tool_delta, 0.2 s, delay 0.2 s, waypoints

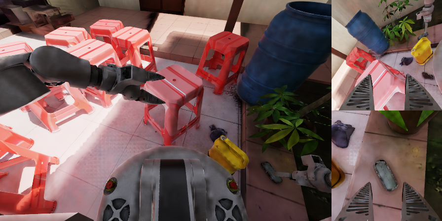R 647 785 191, 6 95 30, 98 0 -18, 83. L -15 359 402, 69 58 43, 3 57 -82, 90. Base. Head 0 50. Camera 881, 0 77 64, 100 0 0

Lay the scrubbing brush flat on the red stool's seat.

R497500501502497485502 L501501500499500500499 B500500500
